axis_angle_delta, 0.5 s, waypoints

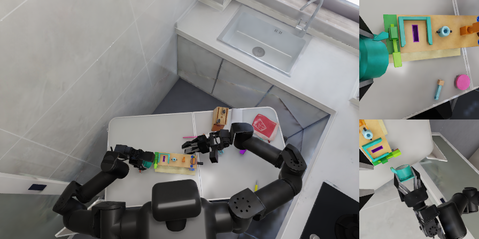R 311 -67 313, -10 92 -37, 55 36 76, 28. L 274 162 200, -15 -33 -93, -96 27 5, 54. Camera 76 -20 1373, 35 -2 -93, -8 -100 0

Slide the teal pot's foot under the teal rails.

right position: 0.0 0.0 0.0; gripper: 2.9
left position: -2.8 -10.5 4.5; rotation: -0.75 0.59 0.30 28.6; gripper: 4.1
